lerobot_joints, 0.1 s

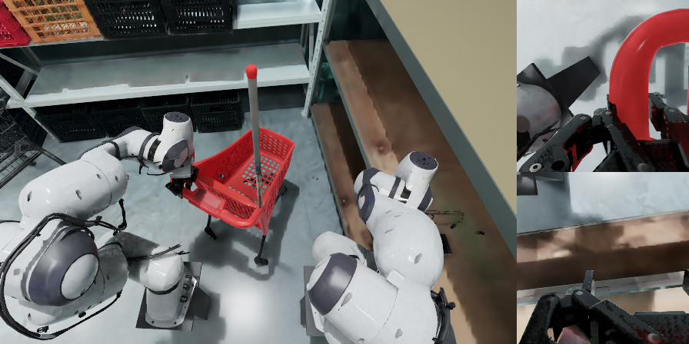R joints -31 -44 -4 -173 -8 131 58, 229 -470 694, 0 -5 -100, 100 1 0, 88. L joints -18 -31 7 -159 9 114 104, 285 261 715, -20 14 -97, 80 -55 -25, 36. Camera -185 -49 1621, 53 3 -85, 4 -100 -1
{"right_j1.pos": -31.0, "right_j2.pos": -43.6, "right_j3.pos": -4.3, "right_j4.pos": -173.2, "right_j5.pos": -8.1, "right_j6.pos": 130.8, "right_j7.pos": 58.0, "right_grip.pos": 100, "left_j1.pos": -18.3, "left_j2.pos": -30.7, "left_j3.pos": 6.6, "left_j4.pos": -158.9, "left_j5.pos": 9.1, "left_j6.pos": 114.1, "left_j7.pos": 104.3, "left_grip.pos": 41}

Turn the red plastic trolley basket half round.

{"right_j1.pos": -31.0, "right_j2.pos": -43.6, "right_j3.pos": -4.3, "right_j4.pos": -173.2, "right_j5.pos": -8.1, "right_j6.pos": 130.8, "right_j7.pos": 58.0, "right_grip.pos": 100, "left_j1.pos": -17.9, "left_j2.pos": -28.5, "left_j3.pos": 7.7, "left_j4.pos": -156.7, "left_j5.pos": 11.4, "left_j6.pos": 114.1, "left_j7.pos": 108.4, "left_grip.pos": 0}
